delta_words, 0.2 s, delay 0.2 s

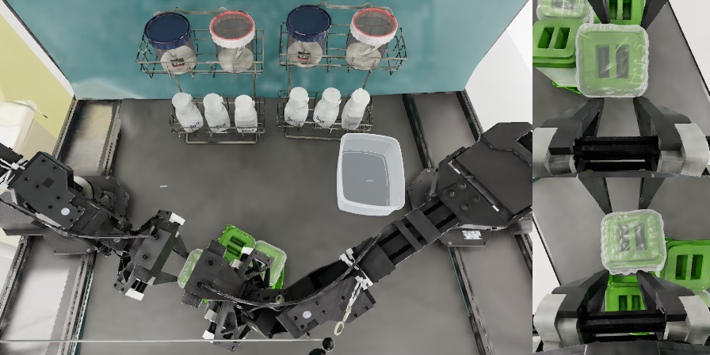R -94 570 60, -60 77 23, 38 2 92, 30. L -171 583 100, 54 82 -21, -37 0 -93, 33. Camera 701, -1 89 45, 100 1 0

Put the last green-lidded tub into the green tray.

R right 2 up 1 away 3 tipnear 1 cw 1 close 1 L right 6 near 7 tipnear 1 cw 1 close 1
